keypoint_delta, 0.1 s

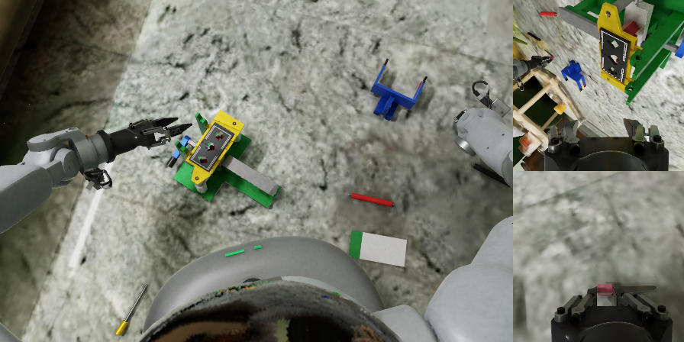R 607 1238 446, 34 86 37, 74 0 -68, 22. L -175 1005 364, 79 41 45, -60 66 45, 66. Camera 1261, 0 97 24, 100 0 0

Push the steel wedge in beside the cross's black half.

R499495499517500486485500515 L500500500502497498497503502
